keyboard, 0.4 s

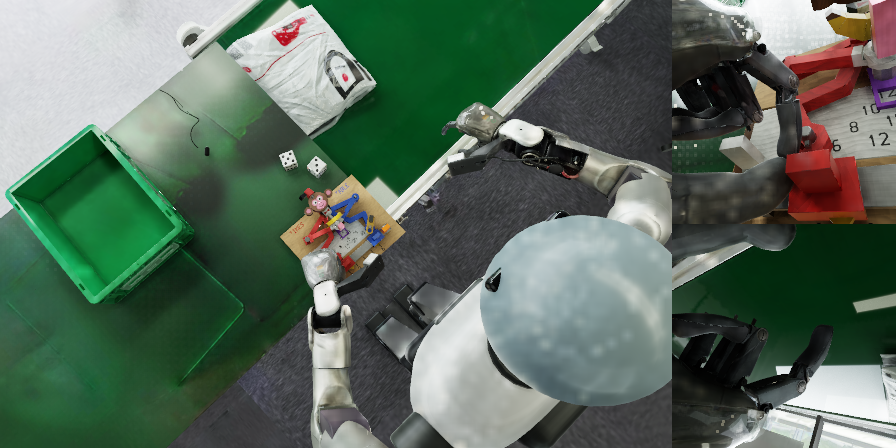R 304 1108 420, -25 97 1, -66 -18 73, 53, tips 95 90 104, 39 160 136, 15 103 70, -4 109 76, -20 105 68. L 3 1189 109, 16 98 7, 39 1 -92, 0, tips 88 -116 93, 39 -123 124, 15 -102 70, -3 -112 70, -17 -107 70. Camera 1236, -1 98 18, 100 1 0

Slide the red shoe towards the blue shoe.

R> z5 L> d6 w5
